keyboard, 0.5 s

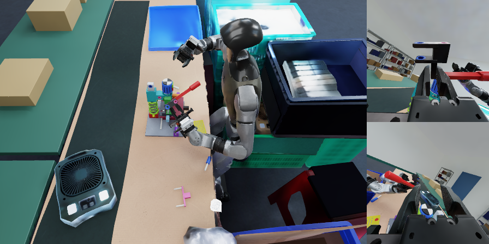R -15 634 802, -28 -23 -93, -80 -47 36, 38. L -43 699 639, -56 -66 50, 82 -34 47, 10. Camera 948, 0 79 61, 100 0 0

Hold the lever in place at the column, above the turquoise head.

R> w1 L> a18 r1 w11 i6 e1 l9 x10
